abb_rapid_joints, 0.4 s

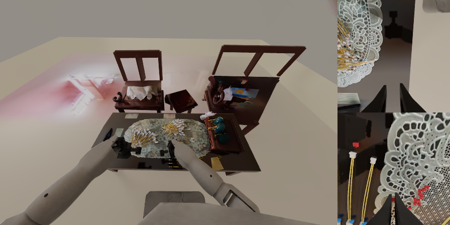R joints -10 -10 44 81 73 -29 81, 424 19 39, 0 -2 -100, 98 21 0, 4. L joints -8 53 -20 -111 -41 27 80, 377 337 174, -1 0 -100, -100 2 1, 17. Torso joints -415. Base. Camera 158 59 914, 63 0 -78, 1 -100 0
T_ROB_R: MoveAbsJ [-9.9,-10.0,44.3,80.8,73.0,-28.9,80.8], vmax, fine, tool0;
T_ROB_R: g_MoveTo 4.4;
T_ROB_L: MoveAbsJ [-7.9,52.6,-19.9,-111.0,-41.4,27.3,80.3], vmax, fine, tool0;
T_ROB_L: g_MoveTo 17.3;
Set_torso [-415.0];
Set_base [0.0,0.0,0.0];

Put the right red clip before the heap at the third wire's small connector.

T_ROB_R: MoveAbsJ [-8.3,-7.3,45.5,81.1,74.5,-32.9,81.0], vmax, fine, tool0;
T_ROB_R: g_MoveTo 1.0;
T_ROB_L: g_MoveTo 17.6;
Set_base [-0.1,-0.1,0.0];
